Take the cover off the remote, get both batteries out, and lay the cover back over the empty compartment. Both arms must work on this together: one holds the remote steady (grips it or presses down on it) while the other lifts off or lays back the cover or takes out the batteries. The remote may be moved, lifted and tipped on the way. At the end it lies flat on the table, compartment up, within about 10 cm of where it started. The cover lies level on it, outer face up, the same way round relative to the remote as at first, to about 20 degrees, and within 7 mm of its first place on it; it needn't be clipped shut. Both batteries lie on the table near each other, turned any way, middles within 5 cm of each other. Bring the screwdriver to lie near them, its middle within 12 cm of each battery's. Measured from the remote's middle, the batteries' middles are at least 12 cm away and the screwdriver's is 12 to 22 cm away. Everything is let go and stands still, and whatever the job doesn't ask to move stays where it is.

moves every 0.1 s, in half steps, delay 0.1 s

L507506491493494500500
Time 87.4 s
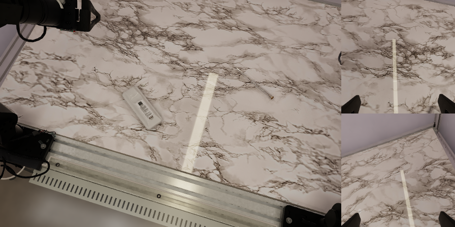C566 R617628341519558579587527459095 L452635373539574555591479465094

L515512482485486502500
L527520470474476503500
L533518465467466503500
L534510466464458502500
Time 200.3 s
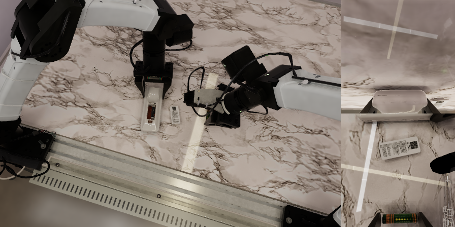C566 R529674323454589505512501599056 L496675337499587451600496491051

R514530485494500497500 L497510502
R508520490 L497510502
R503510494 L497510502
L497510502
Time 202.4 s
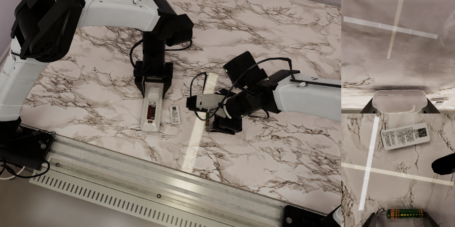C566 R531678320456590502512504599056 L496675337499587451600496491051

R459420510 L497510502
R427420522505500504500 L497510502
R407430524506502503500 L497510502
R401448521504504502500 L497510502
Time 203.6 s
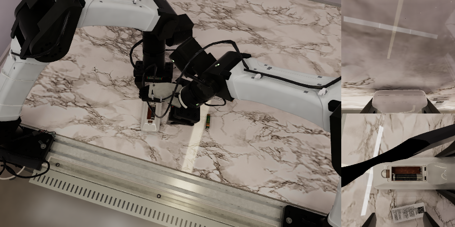C566 R501668323456590500509505599056 L496675337499587451600496491051

R465486520503508501500 L497510502
R466486517504506500500 L497510502
R466486517505506501500 L497510502
R466486517505504501500 L497510502
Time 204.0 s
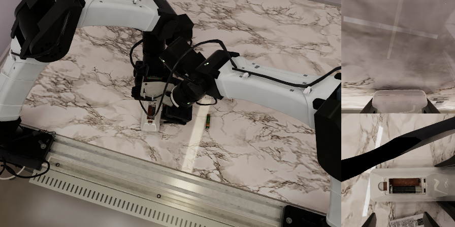C566 R498670324457590500510505599056 L496675337499587451600496491051

R472484516505504501500 L497510502
R472482519506504503500 L497510502
R470482520505504504500 L497510502
R469484518505504504500 L497510502
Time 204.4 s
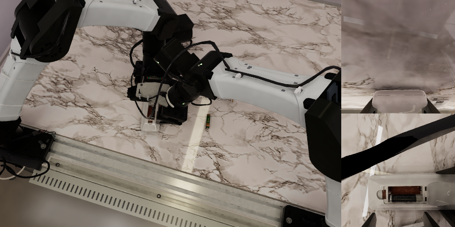C566 R496671324457590499510505599056 L496675337499587451600496491051

R471482517505504504500 L497510502
R478480513505504504500 L497510502
R480476514506504503500 L497510502
R481474516506504503500 L497510502
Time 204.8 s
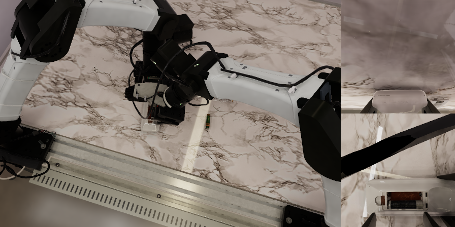C566 R495672324458591499511506599056 L496675337499587451600496491051

R481474516506504503500 L497510502
R481474516506504503500 L497510502
R485478514505504504500 L497510502
R492490507 L497510502
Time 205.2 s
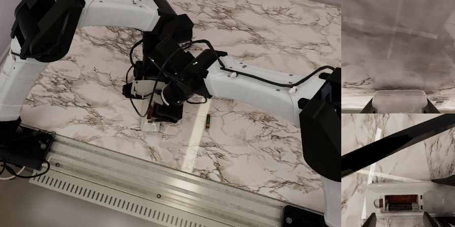C566 R493669326456590502512504599056 L496675337499587451600496491051

L497510502
L497510502
L497510502
L497510502
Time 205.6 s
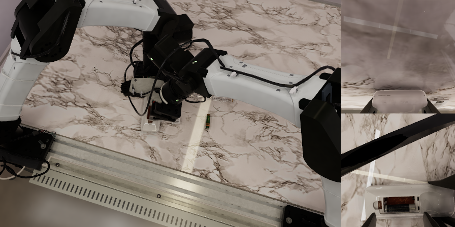C566 R493669326456590502513504599056 L496675337499587451600496491051

L497510502
R500504500 L497510502
R498508501500496500500 L497510502
R498516501 L497510502
R498522501500494500500 L497510502
R500522500501494502500 L497510502
R498518501502494503500 L497510502
R498516501502494503500 L497510502
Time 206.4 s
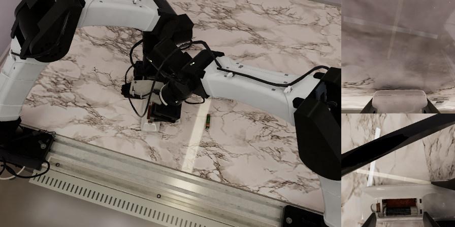C566 R493671326457590502512504599056 L496675337499587451600496491051

R500520500502494503500 L497510502
R502522496 L497510502
R504522495 L497510502
R506522494 L497510502
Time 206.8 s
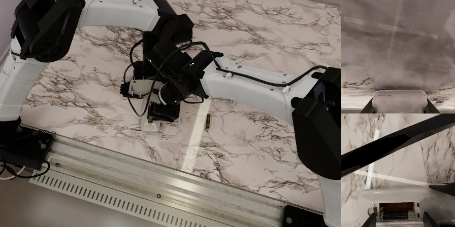C566 R492672327456590503512503599056 L496675337499587451600496491051

R509522492 L497510502
R509522492 L497510502
R509522492 L497510502
R508520493499496498495 L497510502
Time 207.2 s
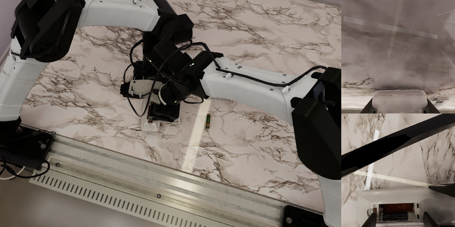C566 R492672327456590503512503599056 L496675337499587451600496491051

R508520493499496498495 L497510502
R507516491497496499492 L497510502
R508516490496498498492 L497510502
R507516489496498498492 L497510502
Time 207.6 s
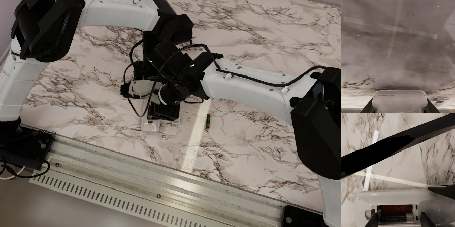C566 R492672328455589504510501599050 L496675337499587451600496491051

R509516488495500496492 L497510502
R511518491495500496492 L497510502
R510514497497502495492 L497510502
R510514497499502494492 L497510502
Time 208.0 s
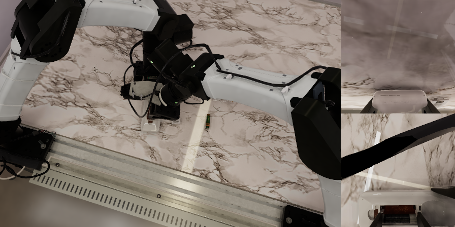C566 R491672326453589502509503600041 L496675337499587451600496491051

R509514495499502494492 L497510502
R510514497499502494495 L497510502
R510514497499502494506 L497510502
R510508497499502494500 L497510502
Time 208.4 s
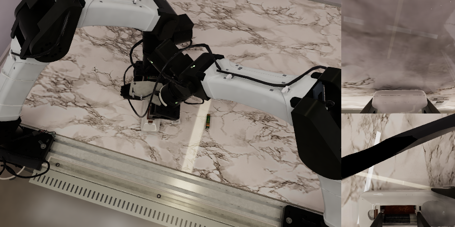C566 R491672326453588502509503600041 L496675337499587451600496491051

R508504498499502494500 L497510502
R508490498499502494500 L497510502
R508478498499502494500 L497510502
R511466498499502494500 L497510502
R512452497499502494500 L497510502
R511454498 L497510502
R509454499 L497510502
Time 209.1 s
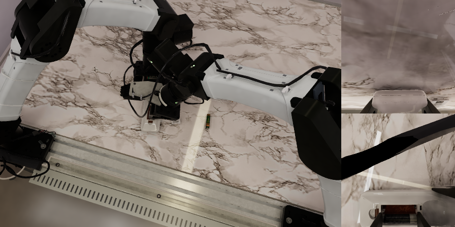C566 R491672326454589501508503600041 L496675337499587451600496491051

R507456500 L495510503
R505458501 L495510503
R505458501 L497510502
R505458501 L497510502
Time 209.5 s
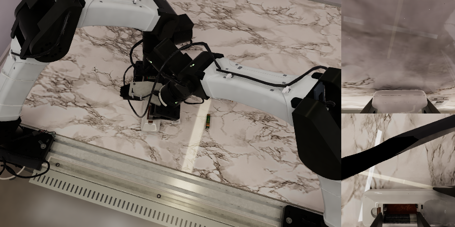C566 R492672326455589501508504600041 L496675337499587451600496492051

R505460501 L497510502
R504466502 L497510502
R497470506 L495510503
R486472513505500509500 L495510503
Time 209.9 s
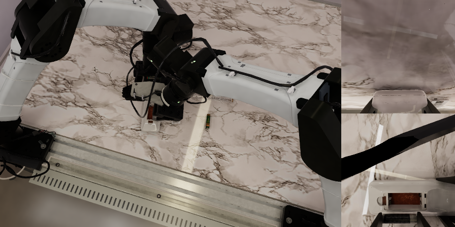C566 R495670324460592499509506599041 L496675337499587451600496492051

R482478513505500509500 L497510502
R485488511504500507500 L497510502
R490496506503500505500 L497510502
R493500504 L497510502
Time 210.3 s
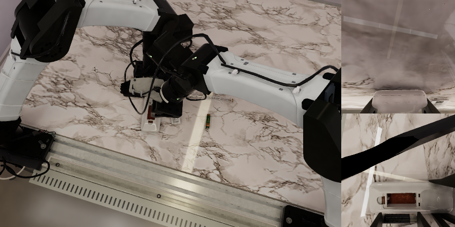C566 R493667325458591501509504600041 L496675337499587451600496492051

R495500503 L495510503
L497510502
L495510503
R501504497 L497510502
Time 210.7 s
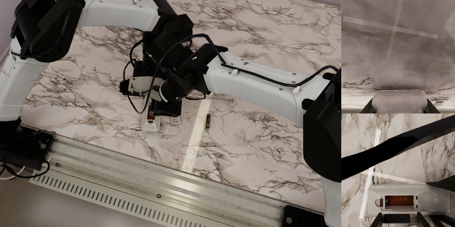C566 R492666326456590502509502600041 L496675337499587451600496492051

R502504496 L497510502
R502506496 L497510502
R504506495 L497510502
R504506495 L495510503
R504506495 L495510503
R532506488 L497510502
R560506484 L497510502
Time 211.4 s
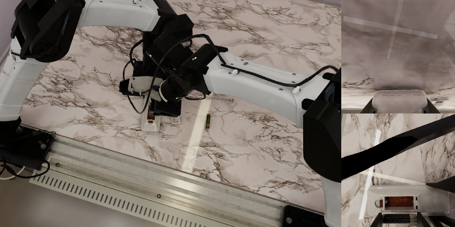C566 R493667325456590501509503600041 L496675337499587451600496492051

R584506485 L497510502
R589500497 L495510503
R585502503505498504500 L495510503
R562506503504496502500 L497510502
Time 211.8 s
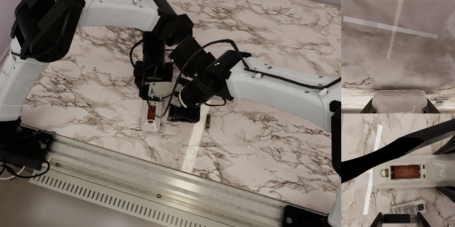C566 R508667322457590501512505599041 L496675337499587451600496492051

R561512501504494502500 L497510502
R565516504504492502500 L497510502
R583522500503492501500 L497510502
R568516505503494501500 L495510503
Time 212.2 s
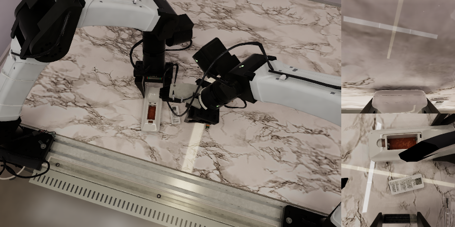C566 R519669322456590501513505599041 L496675337499587451600496492051

R563516505503492501500 L495510503
R556516500503490501500 L495510503
R560520495500490500500 L497510502
R559520498500492500500 L497510502
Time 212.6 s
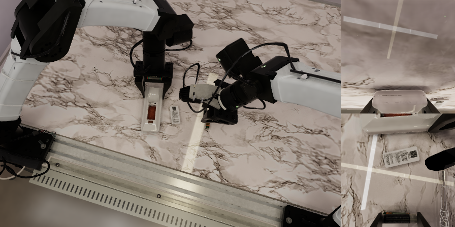C566 R529671323456590502513504599041 L496675337499587451600496492051

R540514497500492500500 L497510502
R525520495500492500500 L497510502
R517524493500492500500 L495510503
R515528494500494500500 L495510503
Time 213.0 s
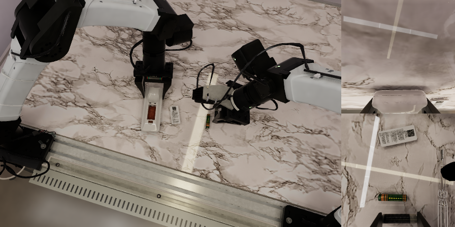C566 R534672323456590502512504599041 L496675337499587451600496492051

R516528495 L497510502
R511522498 L497510502
R506522499 L497510502
R505526497 L497510502
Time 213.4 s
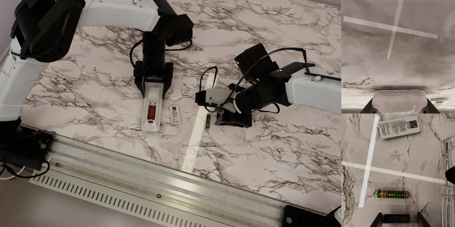C566 R536674323455589503511503599041 L496675337499587451600496492051

R505526497 L495510503
R506530494496496498500 L495510503
R506530494495496499500 L497510502
R506530494494496497500 L497510502
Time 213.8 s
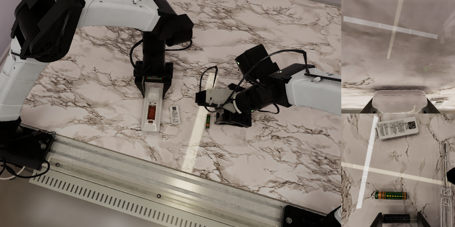C566 R536674323454589504511501599041 L496675337499587451600496492051

R507530491494496497500 L497510502
R507530491494496497516 L495510503
R508530490493496495516 L495510503
R507530489491496496512 L497510502
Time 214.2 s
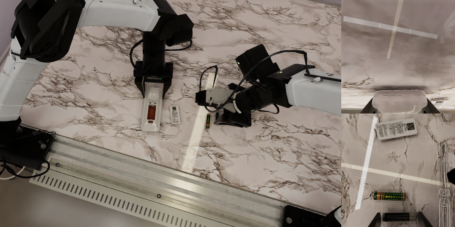C566 R536675324454589505510500599056 L496675337499587451600496492051

R507528489491498496500 L497510502
R507520491494498497500 L497510502
R504508495 L497510502
R502502496 L497510502
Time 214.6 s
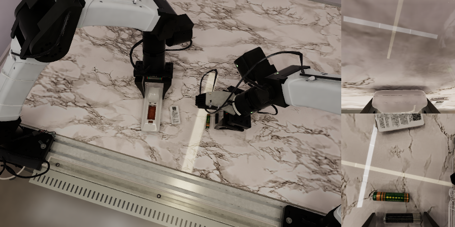C566 R536678323455589502509503600056 L496675337499587451600496492051

R501502495 L495510503
R501502495 L495510503
R502502496 L497510502
R501502495 L497510502
R502502496 L497510502
R502502496 L495510503
R502502496 L495510503
R502502496 L495510503
R502502496 L497510502
R502502496 L497510502
R501502497 L497510502
L495510503
R501494497 L495510503
R500486500 L497510502
R500466500 L497510502
R500444500 L497510502
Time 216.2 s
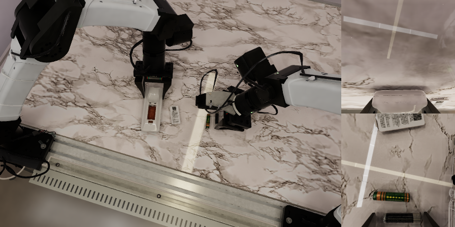C566 R536678322455589501509504600056 L496675337499587451600496492051

R491440501504514502500 L497510502
R477434509510526506500 L497510502
R460438519520540511500 L495510503
R455454517523550512500 L495510503
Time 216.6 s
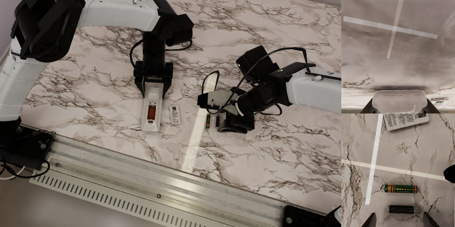C566 R537673319456590500517508598056 L496675337499587451600496492051

R452468521523556512495 L497510502
R451468531526562513500 L497510502
R449462544530564515495 L497510502
R446456546533566518500 L495510503
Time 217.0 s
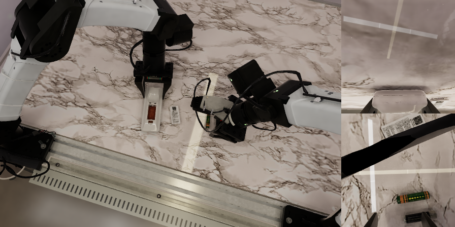C566 R533675315459591511538506592052 L496675337499587451600496492051

R447452547534568519500 L495510503
R447450547534570522500 L497510502
R447446547534570522500 L497510502
R448444546535570524500 L497510502
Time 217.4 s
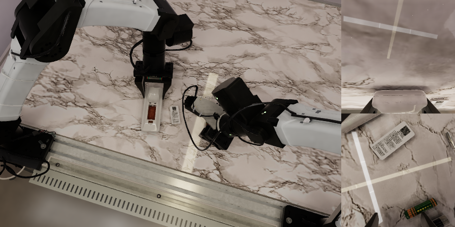C566 R528676315464589527561500580051 L496675337499587451600496492051

R449444544535570524495 L497510502
R451450543533570525495 L495510503
R454454541532572523495 L495510503
R453458542531572521500 L497510502
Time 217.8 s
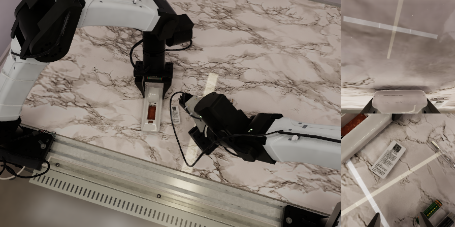C566 R523675315471586543579496561046 L496675337499587451600496492051

R446450543532572523500 L497510502
R442442543534572526500 L497510502
R449444539533572525500 L497510502
R456450532532570523500 L497510502
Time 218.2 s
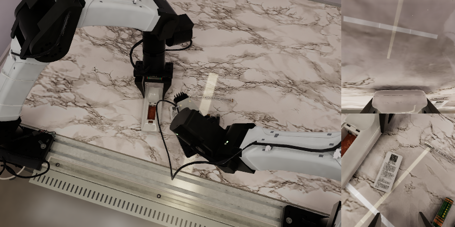C566 R517674316482581556593495537045 L496675337499587451600496492051

R470454532527554519500 L497510502
R477460532524542518495 L495510503
R481466532522530515495 L495510503
R474468531522524515500 L497510502
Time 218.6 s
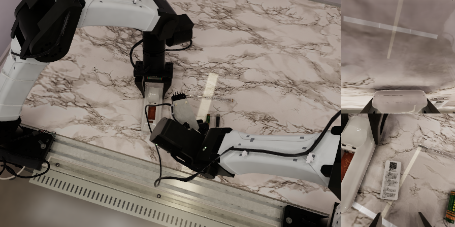C566 R516675316492579561598496518040 L496675337499587451600496492051

R472468531521520513500 L497510502
R469468530521516513500 L497510502
R466466529521512513500 L495510503
R466470529520508514500 L497510502
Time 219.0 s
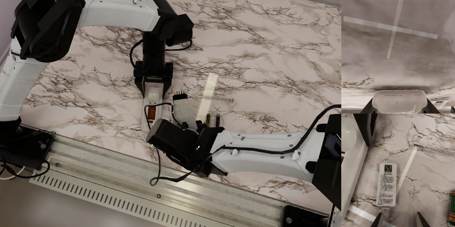C566 R515677317496578562599495513040 L496675337499587451600496492051

R467466526520508514500 L497510502
R469466525519506512500 L497510502
R470466524519506512500 L497510502
R471466522519506512500 L495510503
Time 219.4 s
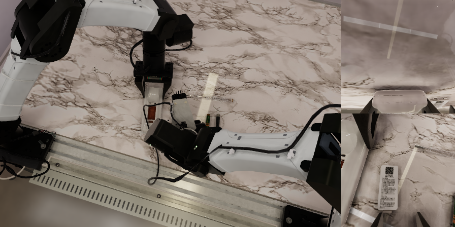C566 R515677318496577563599496512040 L496675337499587451600496492051

R471466522519506512500 L495510503
R471466522516506511500 L497510502
R473466521516504511500 L497510502
R480468517513504511500 L497510502
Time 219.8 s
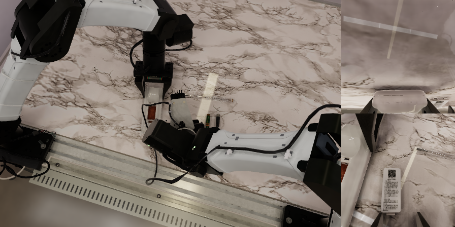C566 R513676319495575566599497511040 L496675337499587451600496492051

R488478512509504507500 L495510503
R497486506505502504500 L495510503
R498490504 L497510502
R500494500 L497510502
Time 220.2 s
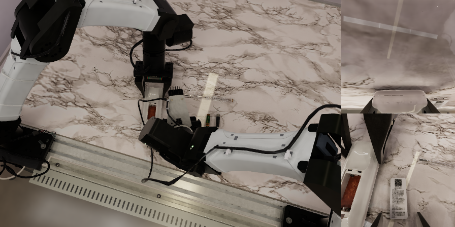C566 R511673321494572569600500509040 L496675337499587451600496492051

L497510502
L497510502
L495510503
L495510503
L495510503
L497510502
L497510502
L497510502
L497510502
L497510502
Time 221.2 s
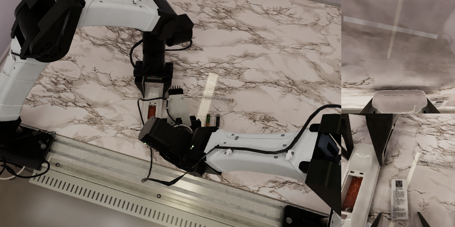C566 R511672321493571570600501509040 L496675337499587451600496492051

R503504498 L495510503
R503506498 L495510503
R503506498 L497510502
R503514498 L497510502
R503522501 L497510502
R503530501 L497510502
R503540501 L497510502
R502544499 L495510503
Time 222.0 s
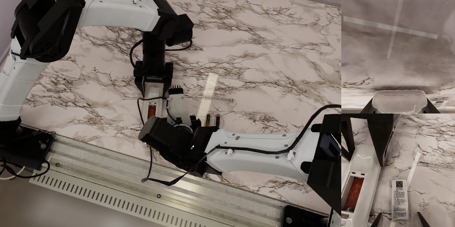C566 R511672321492571570600502509040 L496675337499587451600496492051

R503550498 L495510503
R503550498 L495510503
R505550497497500495500 L497510502
R505544497497500495500 L497510502
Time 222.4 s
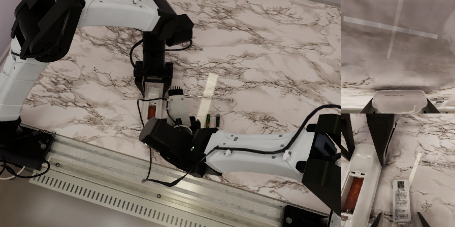C566 R510674321492571570600502509040 L496675337499587451600496492051

R507540496497500495500 L497510502
R507536496497500495500 L497510502
R507536496497500495500 L495510503
R507536496497500495493 L495510503
R507536496497500495493 L497510502
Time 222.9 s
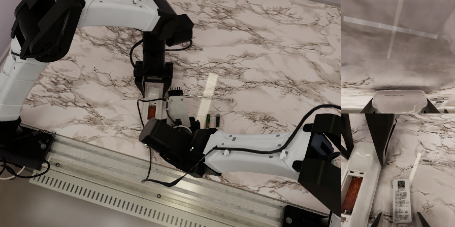C566 R510675321492571570600502509038 L496675337499587451600496492051

R508532498497500495486 L497510502
R505520497498500497486 L497510502
R505514497498500497486 L495510503
R509514495497500495488 L495510503
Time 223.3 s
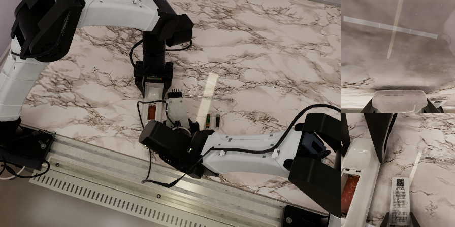C566 R510677321492571570600502509023 L496675337499587451600496492051

R509514495497500495489 L497510502
R509514495497500495493 L497510502
R509514495497500495493 L497510502
R509506495497500495493 L495510503
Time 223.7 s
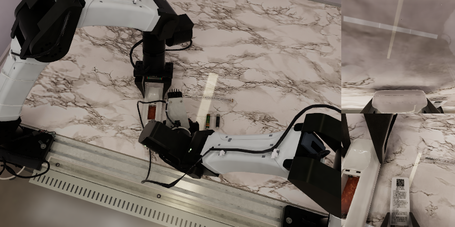C566 R510677322492570571600502509023 L496675337499587451600496492051

R509496492495500496490 L495510503
R508480493495500496490 L497510502
R509464492495500496490 L497510502
R508454493495500496490 L497510502
